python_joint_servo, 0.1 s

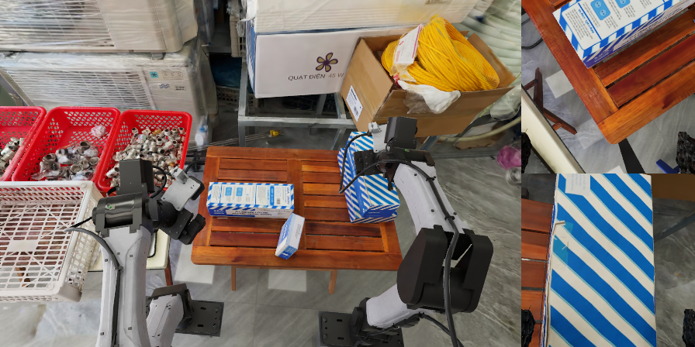R joints -4 93 73 -33 4 -17, 430 -271 170, 59 -12 -80, 11 -97 23, 94. L joints 15 55 59 -73 21 40, 199 222 205, 41 -25 -87, -50 -86 1, 93. Camera -81 39 867, 53 2 -85, 8 -100 2
right.servo_j([-0.067, 1.630, 1.274, -0.569, 0.075, -0.288])
right.gripper.move(0.094)
left.servo_j([0.254, 0.954, 1.027, -1.273, 0.361, 0.704])
left.gripper.move(0.093)

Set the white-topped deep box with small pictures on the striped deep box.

right.servo_j([-0.067, 1.604, 1.279, -0.548, 0.081, -0.288])
left.gripper.move(0.094)
